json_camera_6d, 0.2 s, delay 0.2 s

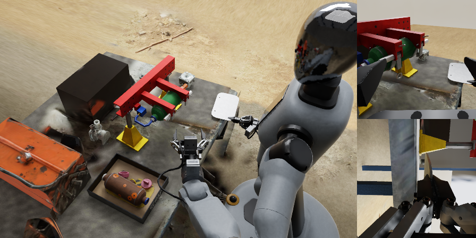R 270 -3 1565, -95 -24 20, 0 -66 -75, 3. L 40 41 1167, -3 -72 69, 100 -3 1, 97. Camera 1189, 1 -66 -75
{"right": {"position": [0.270, -0.003, 1.565], "rotation": [-0.312, 0.714, -0.627, 0.005, -0.659, -0.752], "gripper": 0.003}, "left": {"position": [0.040, 0.041, 1.167], "rotation": [-0.009, -0.692, -0.722, 0.999, -0.028, 0.015], "gripper": 0.097}}

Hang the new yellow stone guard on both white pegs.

{"right": {"position": [0.261, -0.023, 1.519], "rotation": [-0.210, 0.890, -0.405, -0.057, -0.424, -0.904], "gripper": 0.000}, "left": {"position": [0.041, 0.041, 1.167], "rotation": [-0.010, -0.693, -0.721, 0.999, -0.029, 0.014], "gripper": 0.098}}
